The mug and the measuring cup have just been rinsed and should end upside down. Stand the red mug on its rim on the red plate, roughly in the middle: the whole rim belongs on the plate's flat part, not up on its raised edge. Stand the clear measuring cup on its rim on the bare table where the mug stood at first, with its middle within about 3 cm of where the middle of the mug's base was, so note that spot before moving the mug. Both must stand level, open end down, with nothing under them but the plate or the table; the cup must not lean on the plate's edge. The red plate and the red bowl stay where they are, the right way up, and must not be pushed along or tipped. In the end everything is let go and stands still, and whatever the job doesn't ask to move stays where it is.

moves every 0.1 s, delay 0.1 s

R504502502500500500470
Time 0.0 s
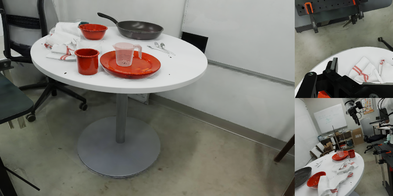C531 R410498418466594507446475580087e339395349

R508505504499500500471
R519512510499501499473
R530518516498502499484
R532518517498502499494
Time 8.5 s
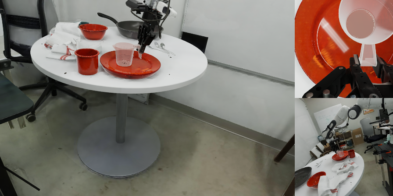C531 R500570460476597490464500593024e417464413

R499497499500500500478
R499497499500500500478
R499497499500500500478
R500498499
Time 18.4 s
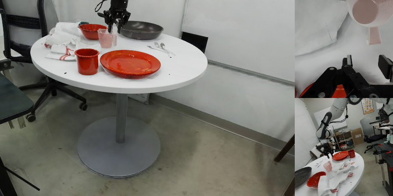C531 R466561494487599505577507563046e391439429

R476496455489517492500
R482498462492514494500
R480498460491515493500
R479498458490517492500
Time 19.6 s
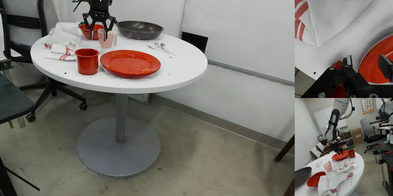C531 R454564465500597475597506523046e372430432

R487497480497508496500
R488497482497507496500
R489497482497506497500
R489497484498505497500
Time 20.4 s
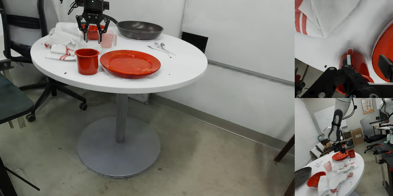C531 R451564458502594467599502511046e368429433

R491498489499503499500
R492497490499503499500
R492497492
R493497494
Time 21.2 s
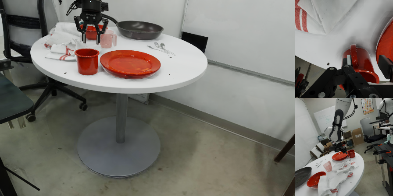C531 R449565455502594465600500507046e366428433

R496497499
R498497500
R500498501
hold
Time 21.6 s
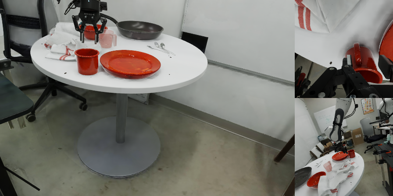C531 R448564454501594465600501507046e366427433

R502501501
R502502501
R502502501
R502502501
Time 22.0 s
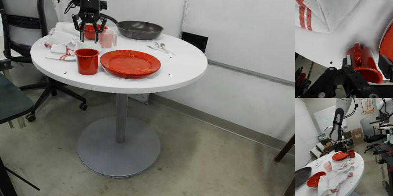C531 R448563455501594466600501507046e366427432

R502502501
R501502500
R501502500
R501502500
R501502500
R501502500
R501502500
R501502500
R501502500
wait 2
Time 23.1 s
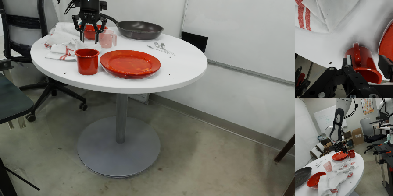C531 R448564454502594466600501507046e366427432

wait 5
R500500502
R500501501499498500500
R499502500498497500500
R497506498494493499500
R496510495491490498500
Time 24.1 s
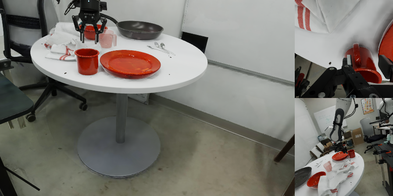C531 R448564454502594465600501508046e366428433

R494516493488487497500
R493519492486486497500
R495515494489489497500
R499514494492492498500
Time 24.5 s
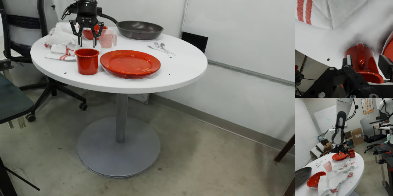C531 R446568453508590457598501519046e363431436

R503511494495495498500
R505509493497496498500
R504507494497497499500
R503507494498498499500
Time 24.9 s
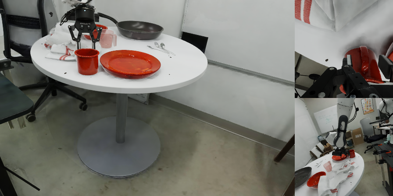C531 R446573451511587452597500524046e362435438

R502507495
R503507495
R502505496
R502504497
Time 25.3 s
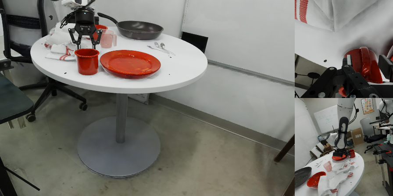C531 R447575449513586451597500525046e362437439

R501503497
R501502498
hold
hold
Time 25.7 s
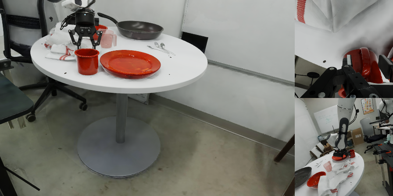C531 R447576449513586451597500525046e362438440

hold
R500500499500499501460
R500500499500499501460
R500500499500499501460
R500500499500499501467
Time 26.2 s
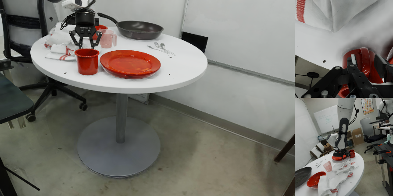C531 R447576449513586451597500526023e362438440

R499500500500500500477
R499500500500500500487
R499500500500500500488
R499500500500500500488
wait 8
R499497500
R499494500
R499483500
R500472499
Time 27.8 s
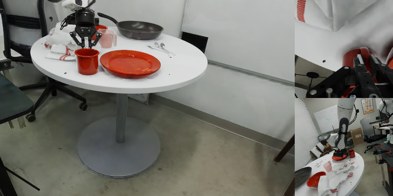C531 R447575449513586451597500526013e361437439

R501460499502501500490
R501450499504501502490
R504447501510502504490
R508446502515503506490
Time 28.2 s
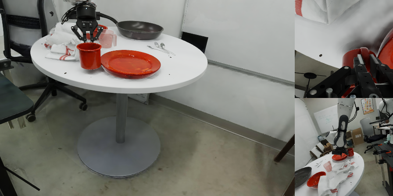C531 R449568450515587454596498527013e360433437

R513451502520503507490
R517457504524503507490
R520465504527503507490
R521470505528503507490
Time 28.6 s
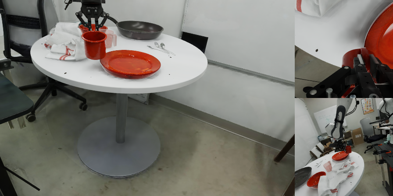C531 R455556452511595470597497524013e364423429

R520474506528503507490
R521475507528503507490
R521476508528503507490
R522476508528502506490
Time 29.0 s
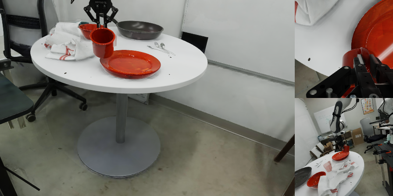C531 R464551453503600499598497519013e375415417

R524477508528502505490
R526478508528502505490
R528480508528502504490
R529481508528502504490
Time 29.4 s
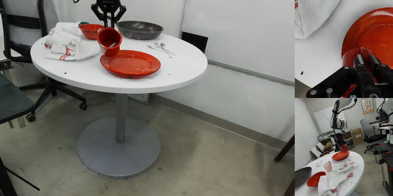C531 R470548454499597523599497516013e383412409

R528485508528502505490
R528487509528501506490
R530493508527501506490
R532500508526501506490
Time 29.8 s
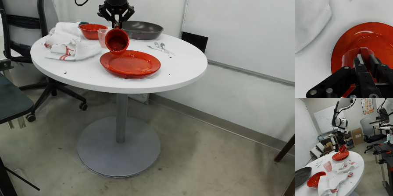C531 R477546454497587549599497512013e392414403

R531505507525501505490
R530508507523501505490
R527508507521501505490
R525506508519500504490
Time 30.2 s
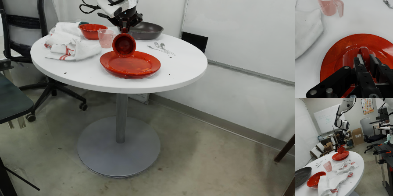C531 R485548454495571571600498508013e403420398

R522505508516500504490
R519505507513500503490
R514506507510500503490
R510506506507499503490
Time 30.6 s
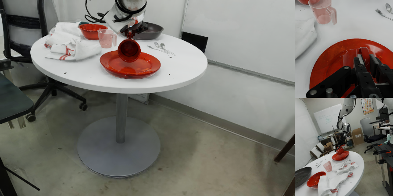C531 R490552455495562579600499507013e409426397

R507505506505499502490
R506502505504499502490
R505501504503499502490
R504501503503499502490
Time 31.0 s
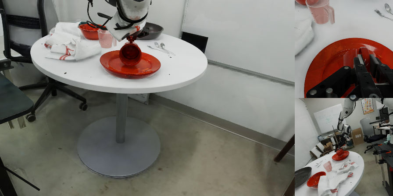C531 R491555455495560580600499507013e412430397

R504501503503499502490
R504500503503499502490
R504499502503499502490
R504496502503499502490
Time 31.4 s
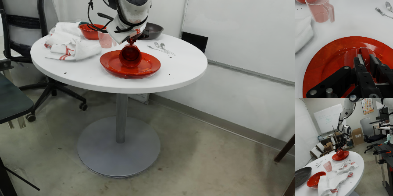C531 R491557456495559580600499507013e413431397

R503496502503499502490
R503496502503499502490
R503496502502499502490
R503496501
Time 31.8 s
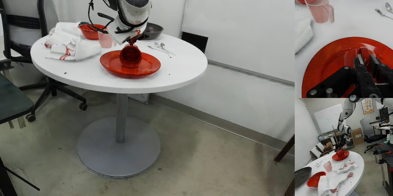C531 R491557456494558581600499508013e413432397

R502496500
R500497500
R498499500
R497500500
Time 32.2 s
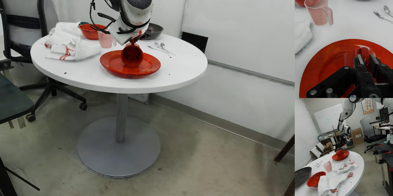C531 R492556456494557582600499508013e414432396

R498500500
hold
hold
hold
